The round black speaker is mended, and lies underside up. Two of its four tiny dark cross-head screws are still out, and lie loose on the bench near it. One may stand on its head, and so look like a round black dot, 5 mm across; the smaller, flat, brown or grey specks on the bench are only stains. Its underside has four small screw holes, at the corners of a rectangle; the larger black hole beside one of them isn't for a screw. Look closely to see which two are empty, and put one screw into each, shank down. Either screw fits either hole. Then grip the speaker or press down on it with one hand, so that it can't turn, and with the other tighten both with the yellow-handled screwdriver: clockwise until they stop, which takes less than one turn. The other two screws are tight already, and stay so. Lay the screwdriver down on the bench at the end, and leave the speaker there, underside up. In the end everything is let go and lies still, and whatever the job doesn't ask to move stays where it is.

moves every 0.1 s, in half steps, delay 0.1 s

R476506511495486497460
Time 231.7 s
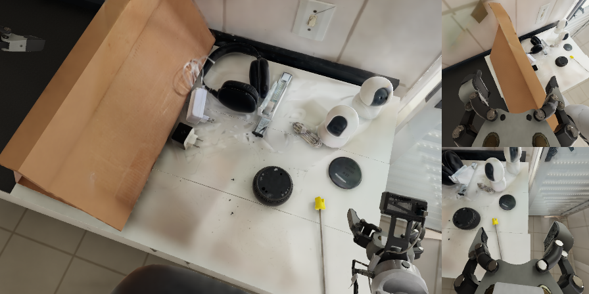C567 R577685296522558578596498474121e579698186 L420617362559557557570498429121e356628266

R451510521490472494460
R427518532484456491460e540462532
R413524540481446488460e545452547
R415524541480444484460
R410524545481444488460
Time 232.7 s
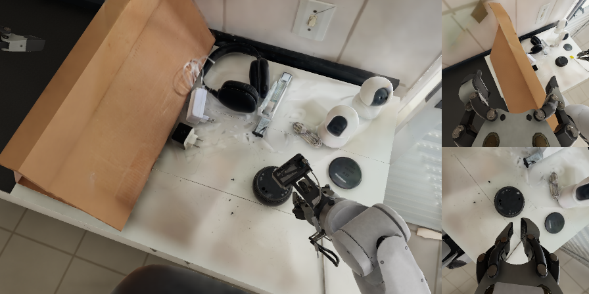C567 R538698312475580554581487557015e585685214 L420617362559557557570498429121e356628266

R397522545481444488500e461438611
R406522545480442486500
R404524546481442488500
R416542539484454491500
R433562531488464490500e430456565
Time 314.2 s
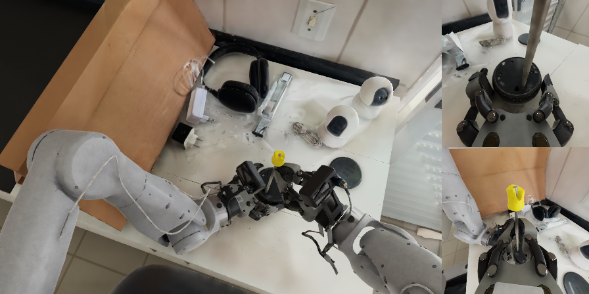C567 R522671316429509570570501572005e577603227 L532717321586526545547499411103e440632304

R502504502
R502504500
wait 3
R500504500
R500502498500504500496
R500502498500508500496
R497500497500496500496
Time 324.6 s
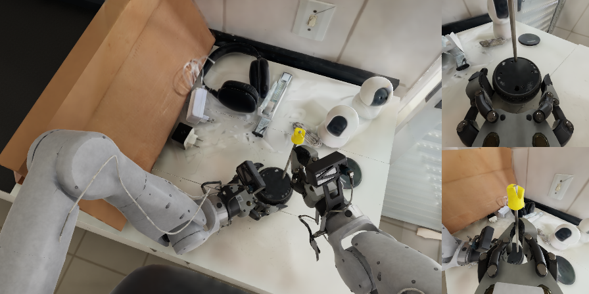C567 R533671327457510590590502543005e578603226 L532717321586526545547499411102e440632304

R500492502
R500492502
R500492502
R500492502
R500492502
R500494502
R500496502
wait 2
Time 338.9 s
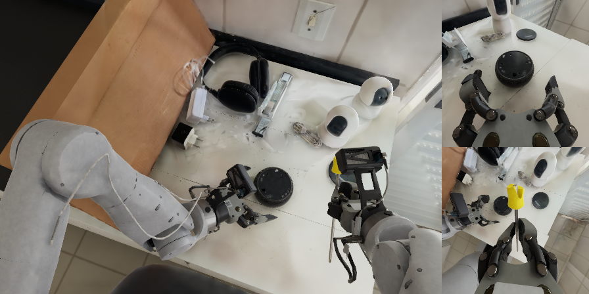C567 R552675304488579560599509508005e539576209 L525712316584534543546499411120e439621302

R510614481441508491496 L487474497497498507500
R508616482441508493496 L493486497
R509618484441508493496 L498494500
R507616486449508493496e526580599
R504610489460506495496e531584585
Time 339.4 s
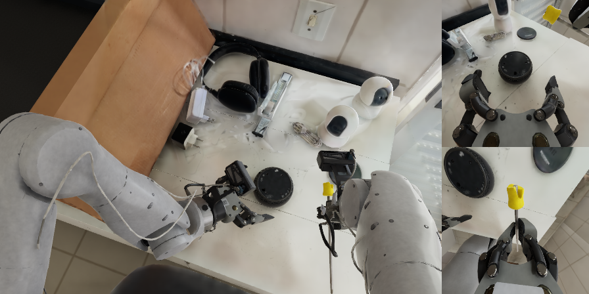C567 R555704299499599512600502497005e539588233 L522709315582539542546500411120e437614300

R498586492478502501496
R497566497492500500496
R501540496
R503524495e520512506
R504512499e524506499
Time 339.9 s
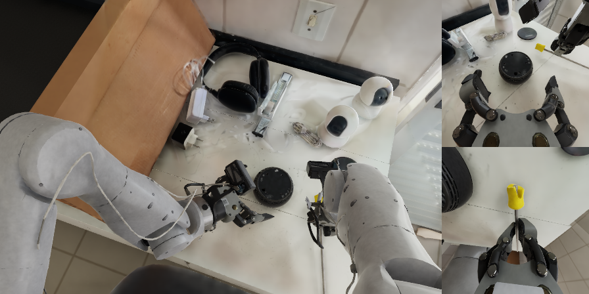C567 R555721298500600498600500495005e543600245 L522708316582539543547500412120e437613300

R498510500
R500506500
R502502498
hold
hold
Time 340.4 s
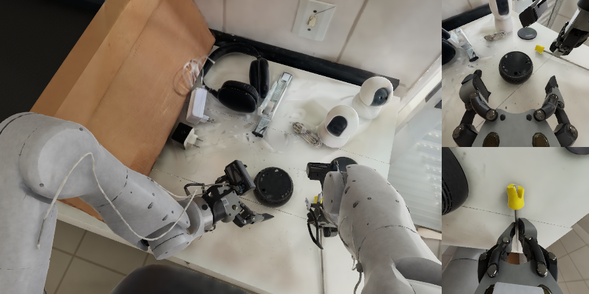C567 R555723298500600498600500495005e546601245 L522708316582539543547500412120e437613300

R502500500500500500526
R502500500500500500526
R500500498500500500520
R500500498500500500505
hold
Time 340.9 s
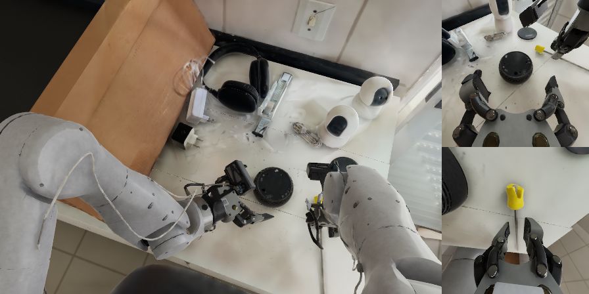C567 R555723298500600498600500495030e546601245 L522708316582539543547500412120e437613300

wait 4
R500484500
R500470500
R501450504
R500440502
R499442504
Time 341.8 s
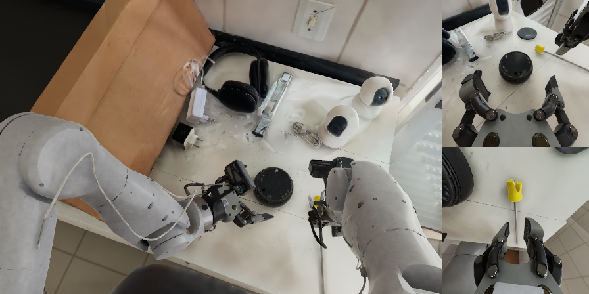C567 R556716297500600498600500495030e546598242 L522708316582539543547500412120e437613300

R498448502
R498460502e508482480
R498470502e511486483
R498484502
R500494502
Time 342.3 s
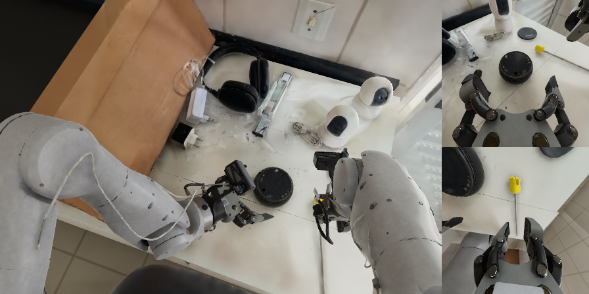C567 R556706298500600498600500495030e546593237 L522708316582539543547500412120e437613300

hold
hold
hold
hold
hold
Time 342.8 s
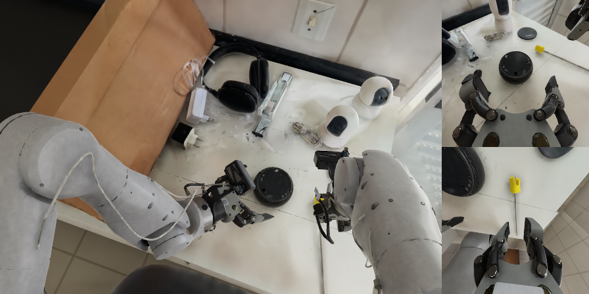C567 R556705298500600498600500495030e546592237 L522708316582539543547500412120e437613300

hold
hold
hold
hold
hold
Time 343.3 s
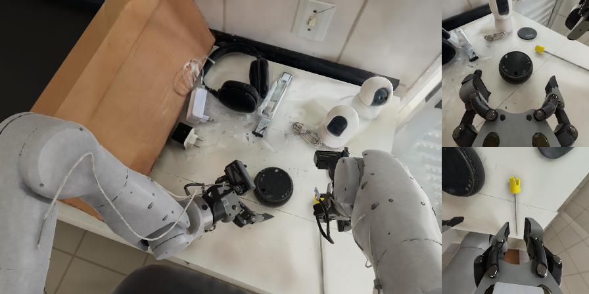C567 R556705298500600498600500495030e546592237 L522708316582539543547500412120e437613300

hold
hold
hold
hold
hold
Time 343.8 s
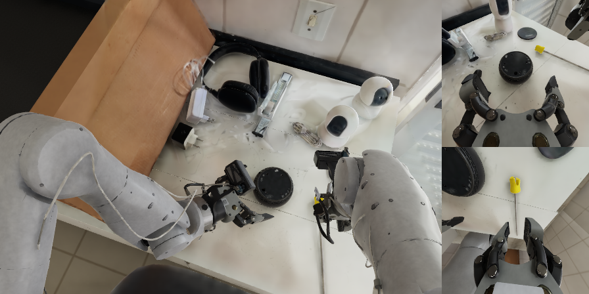C567 R556705298500600498600500495030e546592237 L522708316582539543547500412120e437613300

done
